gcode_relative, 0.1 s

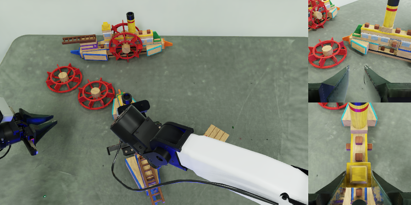R 304 34 140, 55 22 -81, 34 -94 -3, 31. L 345 272 148, 59 -70 -40, -76 -65 0, 19. Camera 5 -8 708, 58 0 -81, 1 -100 0

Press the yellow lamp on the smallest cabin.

T1 G91 G1 X0.0 Y0.0 Z0.0 A-0.7 B-0.1 C-0.7 S0.0
T2 G91 G1 X0.0 Y0.0 Z0.0 A0.0 B0.0 C0.0 S19.1
